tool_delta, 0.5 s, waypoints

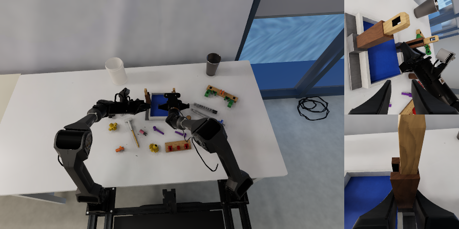R -14 924 609, -1 51 86, 100 0 1, 22. L -153 851 521, 74 57 35, 64 -76 -12, 31. Camera 979, -2 87 49, 100 3 0

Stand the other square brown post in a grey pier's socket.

R498500501500500499515 L499500501500499500501
